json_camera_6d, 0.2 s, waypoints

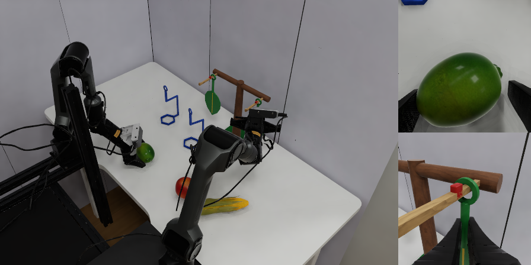R 199 -70 1346, 21 -62 75, 98 14 -16, 8. L -213 81 1465, 62 54 57, 7 68 -73, 100. Camera 1080, 0 -74 -68
{"right": {"position": [0.199, -0.070, 1.346], "rotation": [0.009, -0.770, -0.638, 0.978, 0.141, -0.156], "gripper": 0.008}, "left": {"position": [-0.213, 0.081, 1.465], "rotation": [0.785, -0.486, -0.385, 0.068, 0.684, -0.726], "gripper": 0.100}}

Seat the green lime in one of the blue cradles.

{"right": {"position": [0.199, -0.070, 1.346], "rotation": [0.008, -0.770, -0.638, 0.978, 0.140, -0.156], "gripper": 0.000}, "left": {"position": [-0.204, 0.080, 1.467], "rotation": [0.773, -0.504, -0.386, 0.080, 0.680, -0.728], "gripper": 0.100}}
